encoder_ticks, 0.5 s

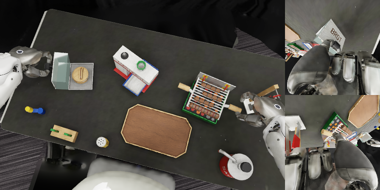R joints 101 -58 -36 85 -73 5 -6, 539 -254 138, 4 34 -94, -99 11 0, 41, tips -45 -76 201, -41 -125 201, -17 -80 100, 3 -81 93, 21 -87 83. L joints 20 -73 55 78 -102 16 1, 457 496 122, 7 -16 -98, 94 34 1, 24, tips -34 86 197, -33 120 198, -12 80 100, 7 81 93, 26 87 83. Camera 251 30 972, 25 9 -96, 33 -95 0
3202,1392,1638,3010,1217,2100,1981,41,-45,-76,201,-41,-125,201,-17,-80,100,3,-81,93,21,-87,83,2270,1215,2678,2939,883,2236,2064,24,-34,86,197,-33,120,198,-12,80,100,7,81,93,26,87,83

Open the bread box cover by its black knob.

3202,1392,1638,3010,1217,2100,1981,44,-44,-76,201,-41,-124,201,-17,-80,100,3,-81,93,21,-87,83,2266,1224,2668,2885,865,2212,2112,0,-34,86,197,-33,120,198,-12,80,100,8,81,94,26,87,83
